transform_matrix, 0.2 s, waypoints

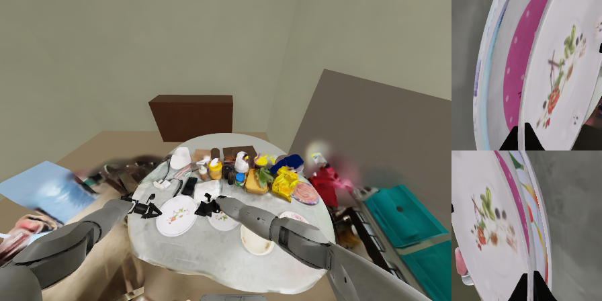R 521 252 45, 0 80 -59, 0 -59 -80, 4. L 509 482 48, 0 -80 -60, 0 -60 80, 5. Base. Camera 155 59 880, 77 0 -64, 1 -100 0
right matrix: 1.000 -0.003 0.003 0.521 -0.005 -0.594 0.805 0.252 0.000 -0.805 -0.594 0.045; gripper: 0.004
left matrix: 1.000 0.002 -0.005 0.509 -0.002 -0.597 -0.802 0.482 -0.005 0.802 -0.597 0.048; gripper: 0.005
base: 0.000 0.000 0.000

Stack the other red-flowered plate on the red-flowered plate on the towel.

right matrix: 1.000 -0.002 0.000 0.520 -0.001 -0.597 0.803 0.252 -0.001 -0.803 -0.597 0.056; gripper: 0.000
left matrix: 1.000 0.005 -0.005 0.508 -0.001 -0.594 -0.805 0.482 -0.007 0.805 -0.594 0.057; gripper: 0.000
